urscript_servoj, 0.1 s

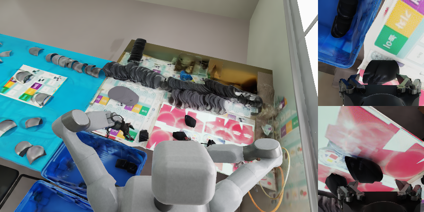R joints 30 34 -98 127 -69 0 -52, 451 -124 119, 61 18 -77, -27 96 0, 89. L joints -58 -58 139 -90 105 10 -33, 478 208 116, 4 -43 -90, 99 11 -1, 88. Camera -88 24 1332, 56 0 -83, 2 -100 1
servoj([0.5237, 0.6016, -1.7159, 2.2079, -1.2118, -0.0026, -0.9153]) # right
rq_move(1) # right
servoj([-1.0086, -1.0060, 2.4233, -1.5641, 1.8362, 0.1700, -0.5769]) # left
rq_move(4) # left

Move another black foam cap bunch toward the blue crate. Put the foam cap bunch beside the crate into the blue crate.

servoj([0.5049, 0.5867, -1.7196, 2.2328, -1.2097, -0.0527, -0.9694]) # right
servoj([-0.9743, -1.0219, 2.3963, -1.4950, 1.8514, 0.2254, -0.6299]) # left
rq_move(0) # left
